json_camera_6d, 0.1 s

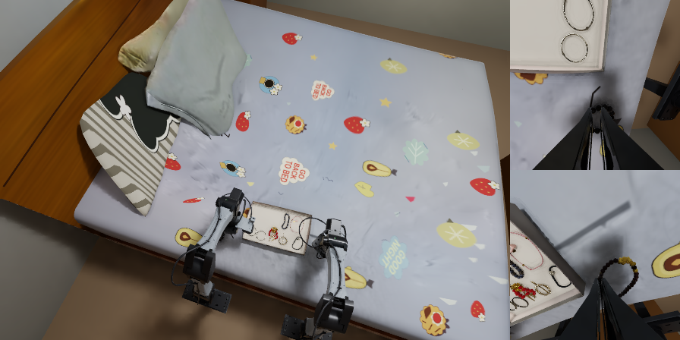R 295 352 1243, 0 35 94, 69 68 -25, 6. L -101 268 1268, 3 56 83, -19 82 -55, 14. Camera 1375, 0 -43 -90
{"right": {"position": [0.295, 0.352, 1.243], "rotation": [0.727, -0.642, 0.242, 0.686, 0.683, -0.250], "gripper": 0.006}, "left": {"position": [-0.101, 0.268, 1.268], "rotation": [0.982, 0.141, -0.126, -0.187, 0.817, -0.545], "gripper": 0.014}}

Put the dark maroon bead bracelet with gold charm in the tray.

{"right": {"position": [0.271, 0.329, 1.245], "rotation": [0.705, -0.670, 0.233, 0.709, 0.671, -0.217], "gripper": 0.001}, "left": {"position": [-0.135, 0.271, 1.267], "rotation": [0.977, 0.186, -0.106, -0.214, 0.837, -0.503], "gripper": 0.014}}
